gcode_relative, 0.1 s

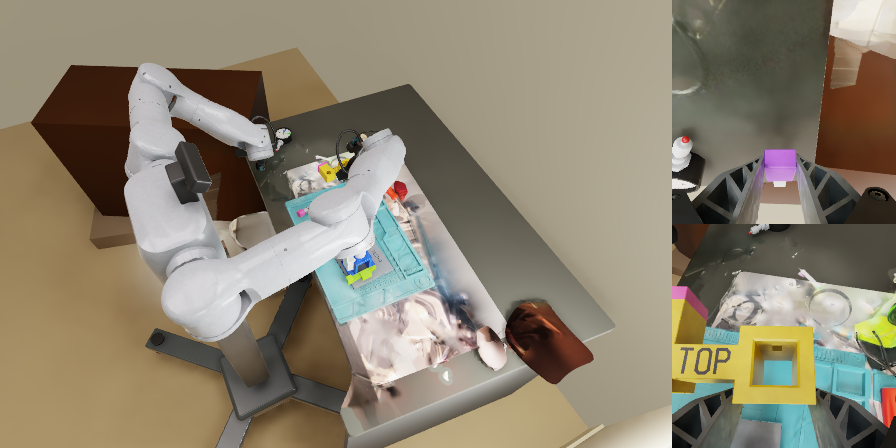R 482 173 165, -8 55 -83, 99 12 -1, 36. L 287 515 43, 9 64 -76, -99 16 1, 19. Camera 68 -577 1118, 26 51 -82, 89 -45 0

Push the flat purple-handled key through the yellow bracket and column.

T1 G91 G1 X0.0 Y0.0 Z0.0 A0.0 B0.0 C0.0 S19.6
T2 G91 G1 X0.3 Y0.1 Z0.2 A0.0 B0.0 C0.0 S4.0
